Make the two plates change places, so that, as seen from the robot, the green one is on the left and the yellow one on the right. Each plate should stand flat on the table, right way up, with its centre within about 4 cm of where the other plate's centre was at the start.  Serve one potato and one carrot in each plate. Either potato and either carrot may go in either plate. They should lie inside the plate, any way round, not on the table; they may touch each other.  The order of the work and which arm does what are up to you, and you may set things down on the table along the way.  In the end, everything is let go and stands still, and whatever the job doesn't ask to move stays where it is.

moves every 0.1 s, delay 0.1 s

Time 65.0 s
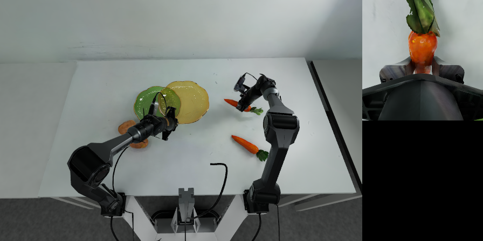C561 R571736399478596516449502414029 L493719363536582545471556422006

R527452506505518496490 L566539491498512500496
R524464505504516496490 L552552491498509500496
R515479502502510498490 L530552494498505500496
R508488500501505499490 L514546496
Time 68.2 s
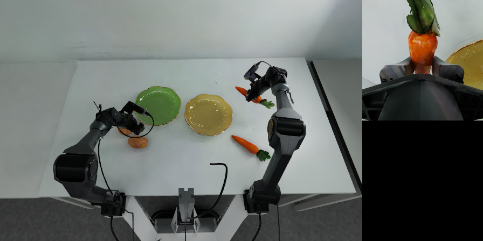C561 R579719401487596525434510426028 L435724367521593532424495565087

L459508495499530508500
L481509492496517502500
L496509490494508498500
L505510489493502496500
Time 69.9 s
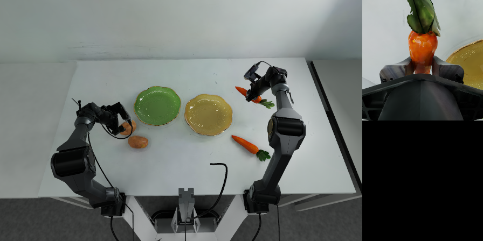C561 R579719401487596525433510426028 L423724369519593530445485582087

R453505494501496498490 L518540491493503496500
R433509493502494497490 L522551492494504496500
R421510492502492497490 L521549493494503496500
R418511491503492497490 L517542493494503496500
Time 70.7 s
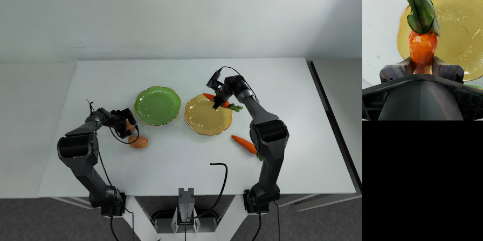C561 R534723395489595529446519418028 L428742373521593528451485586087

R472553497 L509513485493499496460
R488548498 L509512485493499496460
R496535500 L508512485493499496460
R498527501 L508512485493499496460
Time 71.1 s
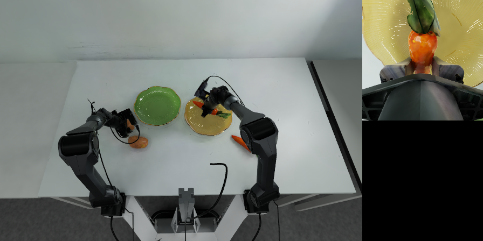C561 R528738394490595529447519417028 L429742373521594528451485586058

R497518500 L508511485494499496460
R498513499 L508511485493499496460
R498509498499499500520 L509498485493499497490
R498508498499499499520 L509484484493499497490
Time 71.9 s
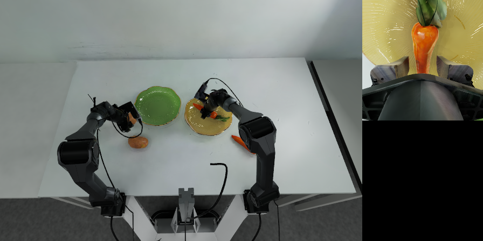C561 R528740394490595530447520418046 L435726376518593531446483582058

R510464476 L520492498494491500490
R518450465498499500500 L510502493494494500490
R535459452496498502517 L505507489493497499490
R549474445494499503517 L504509489493498499490
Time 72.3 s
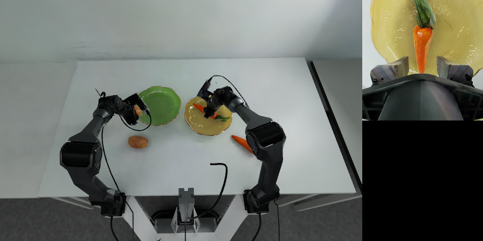C561 R534724385489595530447520418055 L439722379514593533441481578058

R557491439492500504508 L504508489494499498490
R558499438492501505500 L504508490494499499490
R557508438493502506500 L504509489494499499490
R555514440494504507500 L504509489494499498490
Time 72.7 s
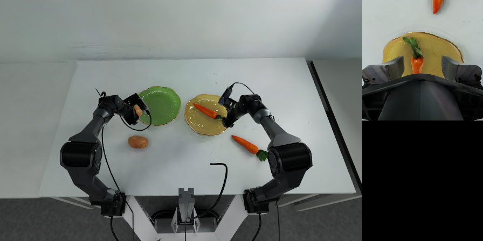C561 R555720366485596524443511418062 L439722379514594533441481578058

R552524443495507507500 L504509490494499498490
R549531445496508507500 L504509489494499498490
R537529457498508506500 L504509489494499498490
R527524470500507504500 L504509490494499498490
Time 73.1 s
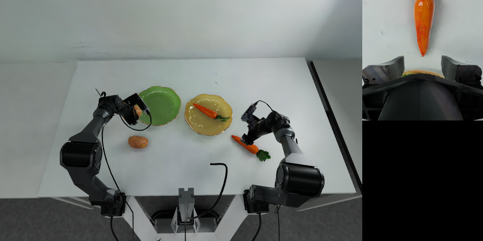C561 R573728347480596520435502424062 L439722379514594533441481578058

R514514486501504503500 L504509489494500498490
R506508495 L504509489494499498490
R500504499 L504509490494499498490
R498504499 L504509490494499498490
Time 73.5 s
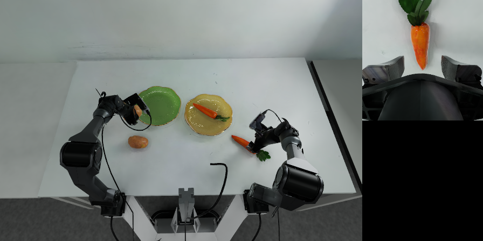C561 R577730344479595522432502426062 L439722379514594533441481578058

R498504499 L504509489494500499490
R498504499 L504509489494499498490
R498504499 L504509489494499498490
R498504499 L504509489494499499490
R498504499 L504509489494499499490
R498503499 L504509489494499498490
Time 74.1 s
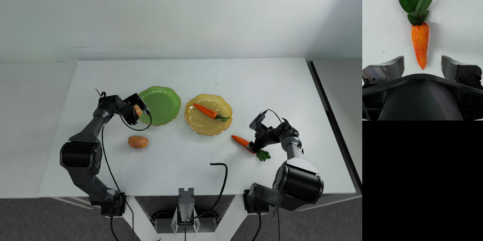C561 R576731344478595522432502426062 L439722379514594532441481578058

R499503499 L504509490494499498490
R499502499 L504509490494500498490
R500502499 L504509490494499498490
R500502499 L504509489494499498490
L504509489494499498490
L504509490494499498490
L504509490494499498490
L504509489494500498490
R497512504499498500500 L512509501494498498490
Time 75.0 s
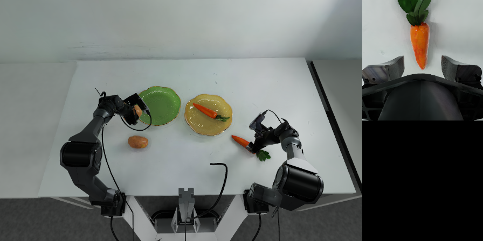C561 R576731344478595522432502426062 L439722379514594532441481578058

R494522508499497500500 L520509512494496498490
R492530510500496500500 L535510531493493498490
R490532511500495500500 L544513544493490499490
R491528509501496499500 L550514553493488499490
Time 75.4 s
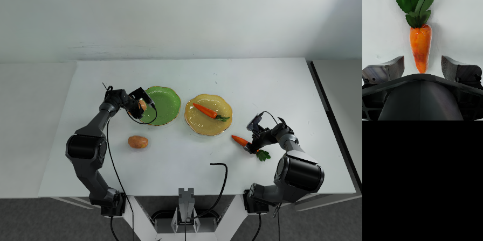C561 R574740346477595520434500425062 L448721391513593534437482575058

R493523508501496499500 L551516555493486499490
R495513505 L544533546493486499490
R497506502 L536549536493487500490
R498502501500499500460 L521557516493491500490
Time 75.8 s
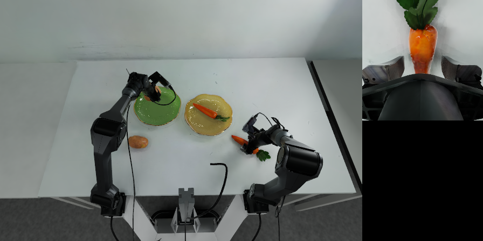C561 R573745348477595521436501423062 L464727412510593535428482567058

R498501500500499500460 L509555501493495501490
R498500500500499500460 L502543494494497501490
R498500499500499500471 L501534493495498500490
R498500499500499500474 L501525491495498500490
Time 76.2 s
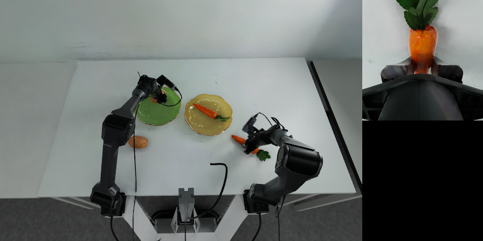C561 R573745348477595521436502423026 L466739415509594534426483565058

R498500499500499500474 L501520489495498500490
R497487499500499500474 L500516489495498500520
R496474499 L500515488495498500520
R480457507502496499490 L500514488494499500515
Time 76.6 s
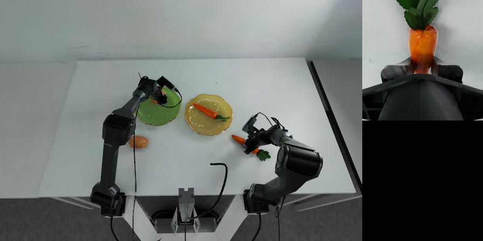C561 R573743348477595522436502423026 L466741415509593535425483564075

R464447514503493497490 L500514488494499501500
R445454524506491496490 L499502484494499501500
R435465530508492495490 L498490480494499500500
R431473534509495496490 L493473465493502501500
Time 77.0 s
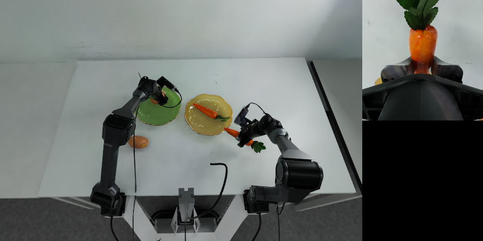C561 R557729354478595523445508417026 L465739415509593535425483564076

R432475538511498497490 L489460454493505502500
R445480533510500499490 L480473436491516504520
R457484527509501500490 L474491422489525505520
R477490516505501500490 L469509414487532505509
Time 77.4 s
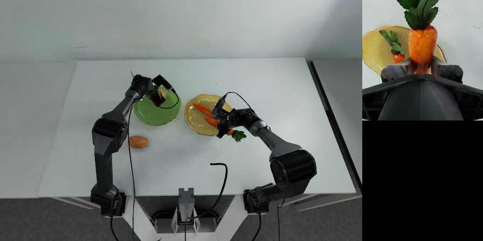C561 R537724364480593531447516417026 L461724399510594531437482576095

R489493510504500499490 L467516413488534503500
R497495506 L469515415490534501500
R498495505 L470513416491534500500
R498495505 L472512417492533499500
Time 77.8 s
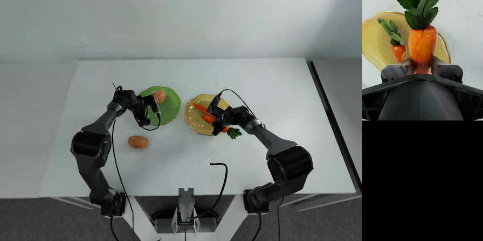C561 R536724365481593533447518417026 L450726374516597518473487595096

R498495505 L473511417492532498500
R498495505 L479511429492526497500
R498495505 L486510442492520496500
R498495505 L495509461492510496500
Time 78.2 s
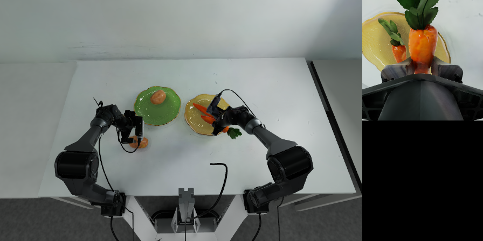C561 R536724365481593533447518417026 L441726355521597512505487599096

R498495504 L501508474492504497500
R498495504 L504507481492501497500
R498496502 L504507482492499497500
R498497502 L504507482492499497500
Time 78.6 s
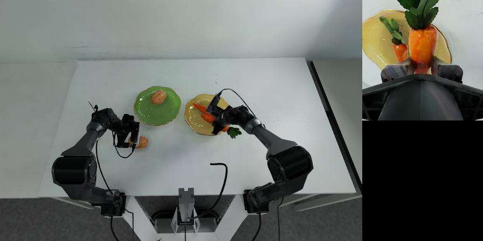C561 R535723366481592534447519417026 L440726352522597511509487599096

R499498501 L504508482492499498500
R499498501 L504508482492499498500
R499498501 L504508482492499497500
R499498501 L504508483492499498500
R499498501 L504508483492499498500
R499498501 L504508483492499498500
R499498501 L504508483492499498500
R500498501 L504508483492499498500
R500498501 L504508483492499498500
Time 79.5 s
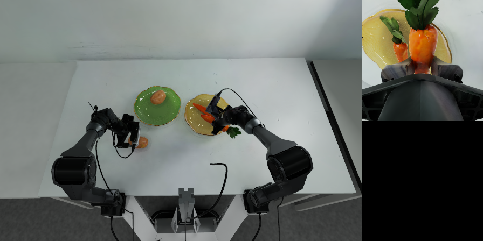C561 R535723366481592534447520418026 L440726352522597511508486599096

L503508483492499498500
L503508483492499498500
L503507486493499498500
L503506488494499498500
L503506488494499498500
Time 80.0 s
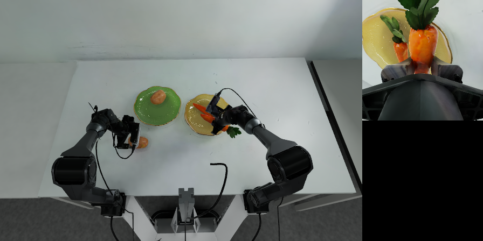C561 R535722367481592534447520418026 L440727351522597510509488599096

L504506488494499498500
L508518487494501498500
L511530487494503498500
L513541489495504498500
L515545492496504499500
L514540493496503499500
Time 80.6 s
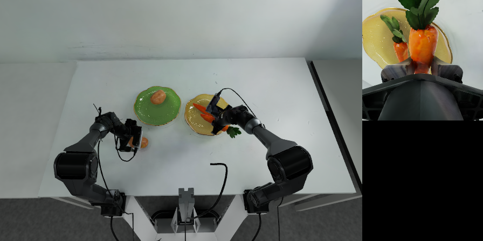C561 R535722367481592534447520418026 L443736350523597507512490599096

L511534493496502499500
L508522492496501499500
L506513490496501499500
L504508489495500499460
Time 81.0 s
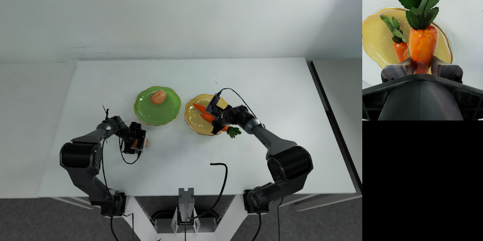C561 R535722367481592534447520418026 L445743351523597507514489598096

L504507489495500499460
L503507489495500499460
L503507489495500499460
L503507489495500499460
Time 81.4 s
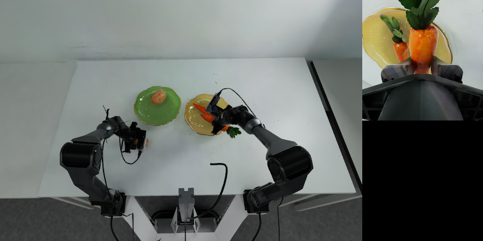C561 R535722367481592534447520418026 L445743351523597507514489598054

L503507489495499499460
L503507489495499499460
R489500504501496500490 L503507489495500499490
R477501508502492499490 L503507489495500499490
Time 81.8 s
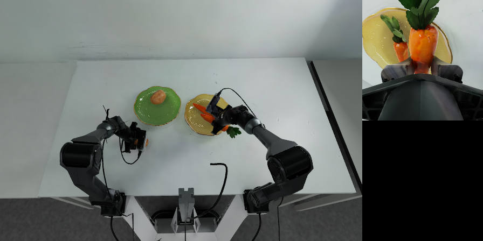C561 R535722367480592535447520417026 L445743351523597507514489598054

R456502516504485498490 L503507489495500499490
R441505522505479496490 L503507489495499499490
R432505526507476495490 L503496488495499499490
R428505528508475495490 L503484487495499499490
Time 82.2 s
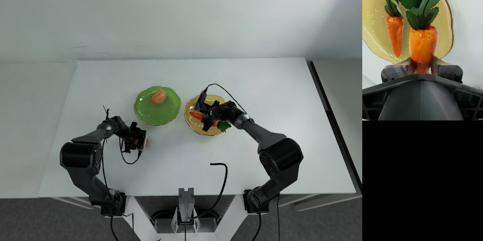C561 R517722374475590536465526410026 L445743351523597507514489598054

R427505528508476495490 L503463487498493499490
R427506527508477495490 L502446489501487500490
R428507525507479495490 L502451491503483500490
R429508525507480495490 L502464491503483501490
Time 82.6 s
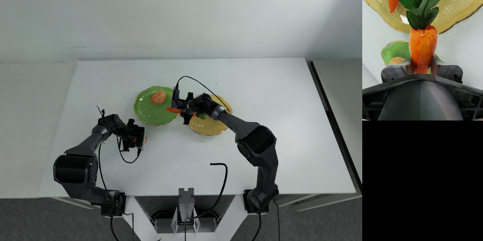C561 R491722384468587538491537407026 L445727350522596515504484599054

R430511525507481494490 L501484492500488500490
R430513525507481494490 L501495493498494500490
R445531518505485494490 L502501493497498500490
R460548512502489493490 L502503493496499500490
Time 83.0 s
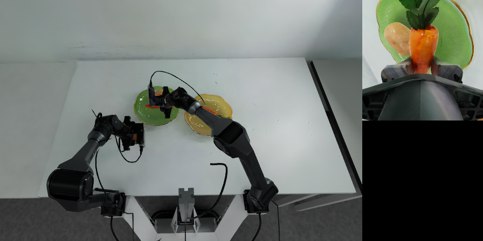C561 R467725393463585539511545412026 L445722349520596520495481598054

R481551505500494494490 L502503493496499499490
R494545501498497495490 L502503493496499499490
R501532501499499497490 L502503493497500499490
R501523502 L502503493497499499490
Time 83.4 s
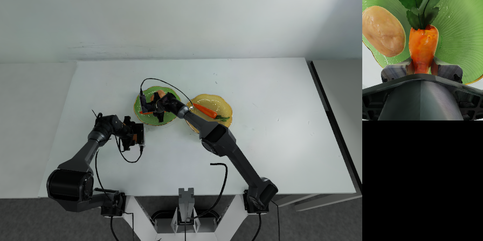C561 R462740393466587535519543412026 L445722349519596520495481598054

R501515502 L502503493497499499490
R501511501 L502504493496500499490
R501509500499499499520 L502504492496500499490
R502508500499499499520 L502504492496500499490
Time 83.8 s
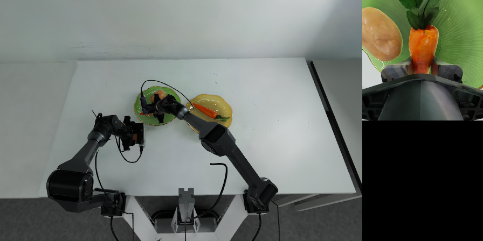C561 R461742394466587536519544412029 L445722349520596521495480598054

R502507500500499499515 L502504493496499499490
R502506500 L502504493496499499490
R502506500 L502504493496499499490
R502506500 L502504493496499499490
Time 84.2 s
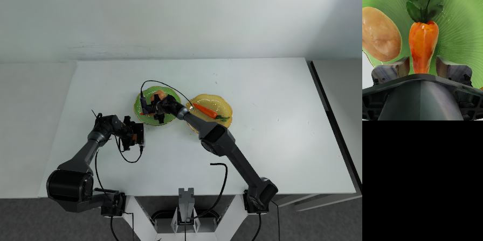C561 R461742394466587536520544412044 L445722349520596521495480598054

R501505500 L502504493496500499490
R505498496 L502504493496500499490
R509490492 L502504493496500500490
R515476486 L502504493496499499490
R518463483 L502504493496499499490
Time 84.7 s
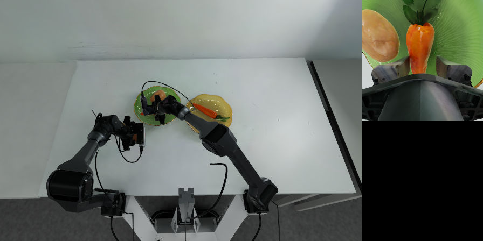C561 R464740391467587535520543412044 L445722349520596521495480598054

R516464485 L502504493496500499490
R513471488 L502504493496499499490
R509487493 L502504493496499499490
R506499496 L502504493496499499490
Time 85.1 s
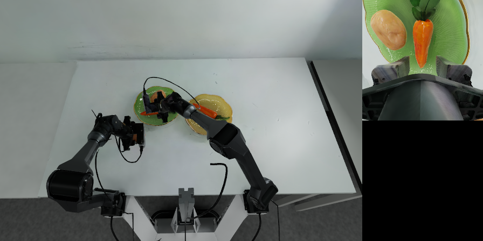C561 R467727387465586537519545413044 L445722349520596521495480598054

R505505498 L502504493496499499490
R504506498 L502504493496499499490
R504505498 L502504494497499500490
R503504499 L502503495
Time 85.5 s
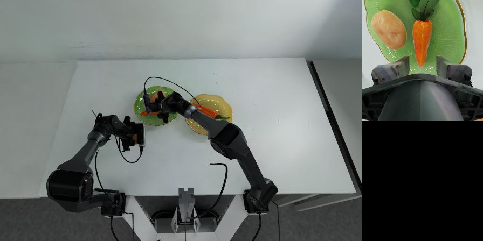C561 R468727387465586536519545413044 L445722349520596519494481598054

R503503499 L502503496
R503503499 L501503496
R503503499 L500503496
R503503499 L500503497
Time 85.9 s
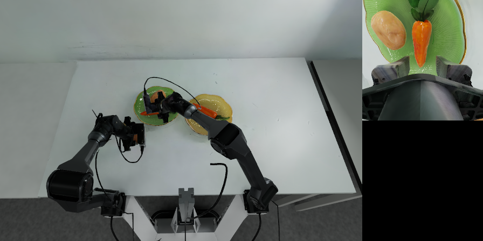C561 R468728387465586536519544413044 L445722348520596519493482598054

R503503499 L500503497
R503503499 L500503497
R503502500 L500503497
R502502500 L500503497
L500503497
L500502498
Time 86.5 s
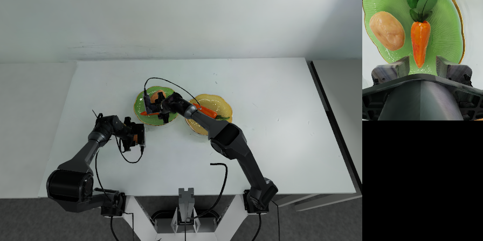C561 R468728387466587536520544412044 L445723348520596519493482598054

hold
hold
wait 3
R512497496500502501540
R524496492500503501540
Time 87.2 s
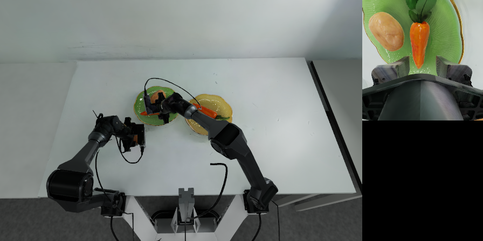C561 R470728386466587536520544412059 L445723348520596518493483598054

R544492484500506502530
R558489478501508503511
R568488474501510504500
R571487473502512504500
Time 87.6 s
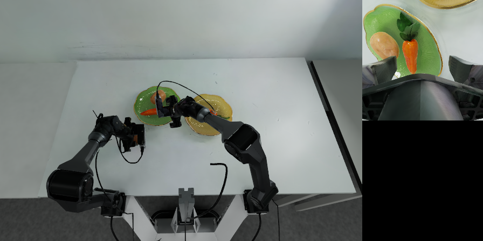C561 R488725378468587538514544411088 L445723348520596518494483598054

R572487473502513504500 L512500505500502499490
R572487473502514505500 L524499509500503499490
R572487473502515504500 L545497520502503499490
R572488472501516504500 L561494530504503499490
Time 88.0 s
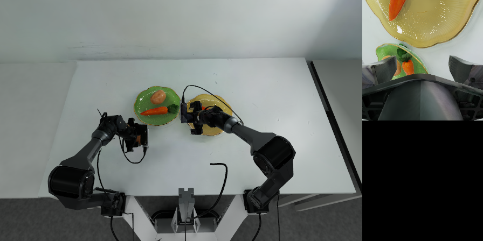C561 R514720368471585544499546411088 L452724348520597514497486599054

R572488471501518504500 L572493536505501498490
R573489471501519504500 L576492539506499497490
R573490471501522504500 L578492540506496496490
R574490470501524504500 L579492539506495496490
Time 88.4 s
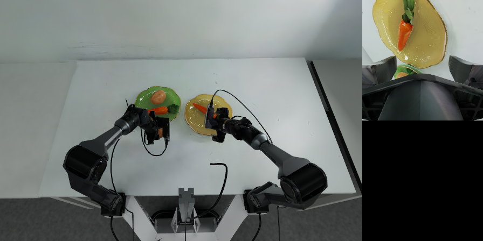C561 R540715359478582553479549415088 L476724359521597516499484599054

R574492468500527504500 L579491539506493495490
R574492467500530504500 L579491538505492494490
R572493467500533504500 L578492536504491494490
R570493468500534504500 L577494535504491494490
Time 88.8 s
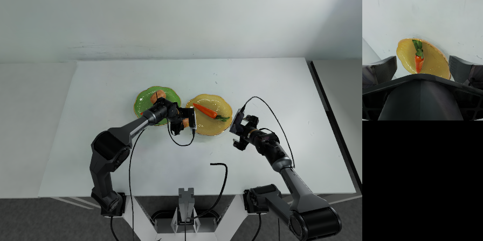C561 R566710349495580560451551429088 L503725371523595521491480598054

R556495474499529504500 L564512529504491495490
R542497480499523503500 L551528524503492496490
R521500488499513503500 L529533516502495497490
R507502494499506502500 L516529512503498497490
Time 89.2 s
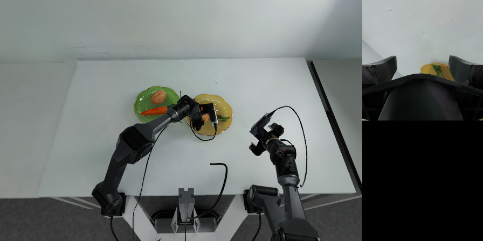C561 R582708342511579561432551447088 L520735377522595523483480596054

R500503498498502502500 L509516510504499496490
R498503499 L507510508504500496490
R498503499 L505503506503500497490
R498502500 L504498505503500497490
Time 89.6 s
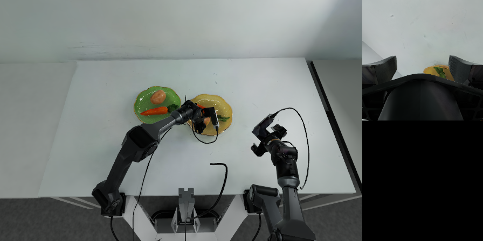C561 R583708342511579560431550448088 L521742378523594525482479596054

R498502500 L504497505503500498520
R498502500 L503497504502500498520
R498502500 L503496504502500498516
R498502500 L504495504502500498500
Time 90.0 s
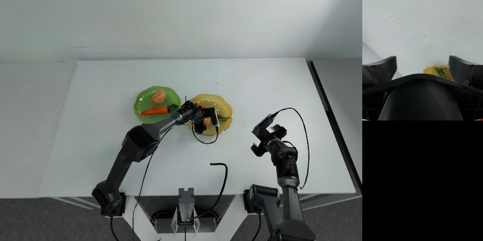C561 R583708342511579560431550448088 L521742379524594525482479596072

R498502500 L503495504502500498500
R498502500 L503495504502500498500
R498502500 L503495504502500498500
L499483500502500498500
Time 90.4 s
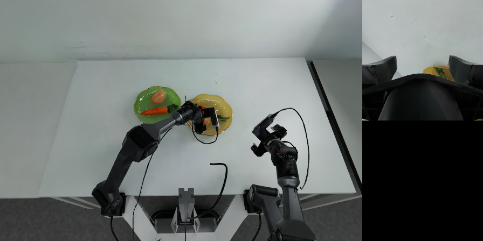C561 R582708342511579560431550448088 L521742378524594525482479596072

L495471496502500498500
L481452487503499497500
L469438480503498497500
L449447476504496496518
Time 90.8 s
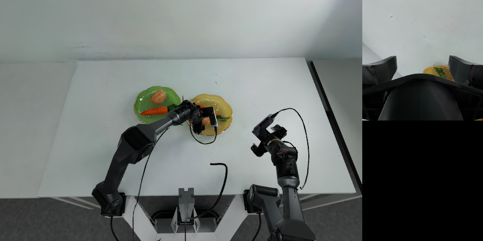C561 R582708341511579560430549448088 L516731374525593526481478596072

L434461474505493496518
L423475476506490495508
L422480478507489494500
L424479479508487494500
